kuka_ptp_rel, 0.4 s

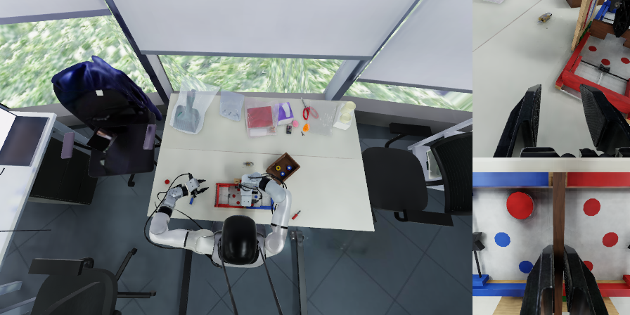R joints -107 -31 112 17 15 -38 61, 226 -30 42, -24 0 -97, -1 100 0, 8. L joints -30 96 -55 0 -70 -19 -46, 265 183 93, 41 -79 -46, -88 -47 2, 37. Camera 70 26 1122, 32 0 -95, 5 -100 1

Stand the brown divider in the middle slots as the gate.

R: PTP_REL {A1 0.89, A2 0.30, A3 0.39, A4 -1.39, A5 -2.19, A6 2.16, A7 -2.01}
R: GRIP(0.0)
L: GRIP(36.3)
